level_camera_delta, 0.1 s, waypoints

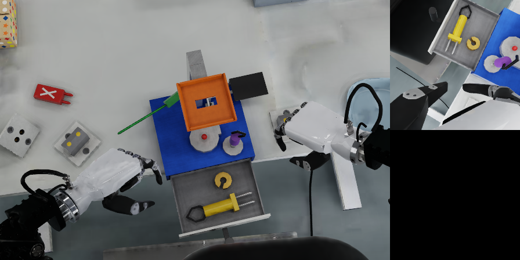R 171 1005 252, -39 88 -26, -63 -5 78, 17, tips -15 125 191, -16 170 200, -26 128 150, -48 134 144, -69 139 137. L -72 1018 186, 83 49 -28, 37 -10 93, 33, tips 57 128 193, 60 184 201, 60 136 146, 80 139 136, 101 145 128. Camera 1181, 0 96 29, 100 0 0

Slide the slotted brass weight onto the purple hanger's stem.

R499500500500500500505t500501500i500499500 L415486460505490509504t500500500i500500500
